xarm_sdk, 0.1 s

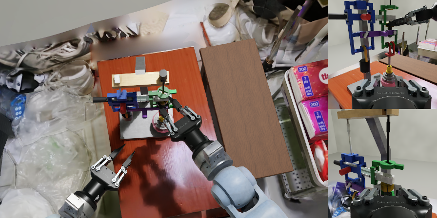R 469 -40 259, 86 44 -25, 45 -89 -1, 28. L 372 71 156, 71 -65 -27, -68 -73 -2, 32. Camera 108 6 1352, 30 -4 -95, -13 -99 0
right.set_servo_cartesian([469.2, -40.3, 259.0, -178.1, -75.4, 24.8])
right.set_gripper_position(228)
left.set_servo_cartesian([372.4, 71.4, 155.7, -176.3, -74.1, -46.6])
left.set_gripper_position(259)

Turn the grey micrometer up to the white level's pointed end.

right.set_servo_cartesian([468.9, -39.7, 258.0, -177.6, -75.4, 26.7])
right.set_gripper_position(0)
left.set_servo_cartesian([372.2, 71.3, 155.6, -176.2, -74.0, -46.6])
left.set_gripper_position(264)
